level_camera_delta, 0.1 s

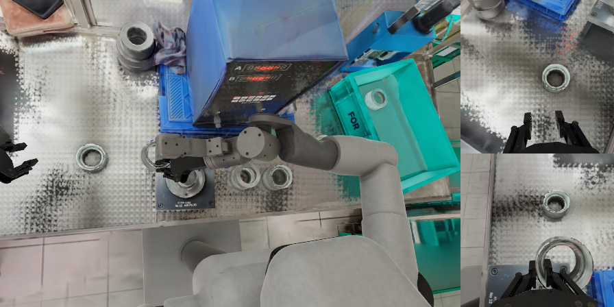R 17 704 120, -70 71 -7, -9 1 100, 11. L -259 706 133, 51 76 41, 62 0 -78, 34. Camera 866, 25 94 22, 97 -25 0

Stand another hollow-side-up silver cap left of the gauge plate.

R449538502502496488489 L500500500500500500501
